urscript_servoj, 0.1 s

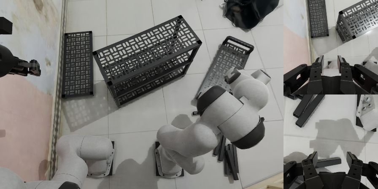R joints -47 8 -4 -131 -1 106 74, 229 -514 145, -37 42 -83, -9 87 48, 60. L joints -3 -45 7 -86 5 57 -40, 180 279 747, 28 0 -96, 1 -100 0, 30. Camera -50 -39 1190, 35 0 -94, 1 -100 1
servoj([-0.8226, 0.1474, -0.0715, -2.2840, -0.0204, 1.8420, 1.2829]) # right
rq_move(75) # right
servoj([-0.0566, -0.7881, 0.1144, -1.4990, 0.0842, 1.0022, -0.6991]) # left
rq_move(165) # left

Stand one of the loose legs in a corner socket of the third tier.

servoj([-0.8516, 0.1824, -0.0711, -2.2724, -0.1051, 1.9094, 1.5376]) # right
rq_move(76) # right
rq_move(166) # left
